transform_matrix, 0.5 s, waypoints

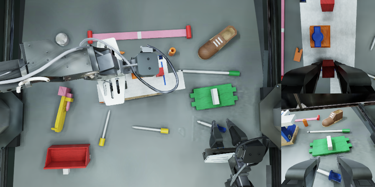R -19 -237 63, 86 9 -50, 5 -99 -10, 32. L 107 58 116, 1 -18 -98, -99 -14 1, 20. Camera 24 -4 714, 7 0 -100, 0 -100 -1
right matrix: 0.504 0.048 0.862 -0.019 -0.062 -0.994 0.091 -0.237 0.862 -0.099 -0.498 0.063; gripper: 0.032
left matrix: 0.142 -0.990 0.014 0.107 -0.974 -0.143 -0.176 0.058 0.176 0.011 -0.984 0.116; gripper: 0.020

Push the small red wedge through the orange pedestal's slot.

right matrix: 0.238 0.161 0.958 0.004 0.011 -0.987 0.163 -0.243 0.971 -0.028 -0.236 0.037; gripper: 0.033
left matrix: 0.140 -0.990 0.016 0.114 -0.976 -0.141 -0.165 0.059 0.166 0.007 -0.986 0.110; gripper: 0.000
